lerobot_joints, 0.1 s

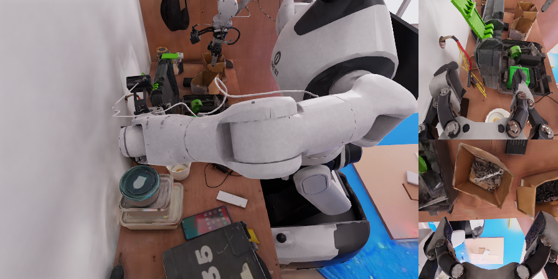R joints -78 55 57 -131 46 6 29, 280 -418 196, 24 -1 -97, -5 -100 0, 119. L joints 155 64 -135 -75 3 -44 22, 495 -16 272, 3 -94 -35, -100 -6 7, 78. Camera 357 592 790, -4 -65 -76, -100 6 0
{"right_j1.pos": -78.4, "right_j2.pos": 55.4, "right_j3.pos": 57.4, "right_j4.pos": -131.1, "right_j5.pos": 45.8, "right_j6.pos": 6.3, "right_j7.pos": 28.6, "right_grip.pos": 99, "left_j1.pos": 155.0, "left_j2.pos": 63.9, "left_j3.pos": -135.5, "left_j4.pos": -75.3, "left_j5.pos": 2.6, "left_j6.pos": -44.3, "left_j7.pos": 22.2, "left_grip.pos": 65}

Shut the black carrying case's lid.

{"right_j1.pos": -78.4, "right_j2.pos": 55.4, "right_j3.pos": 57.4, "right_j4.pos": -131.1, "right_j5.pos": 45.8, "right_j6.pos": 6.3, "right_j7.pos": 28.6, "right_grip.pos": 100, "left_j1.pos": 156.3, "left_j2.pos": 66.8, "left_j3.pos": -136.0, "left_j4.pos": -74.2, "left_j5.pos": 1.2, "left_j6.pos": -42.7, "left_j7.pos": 21.7, "left_grip.pos": 64}
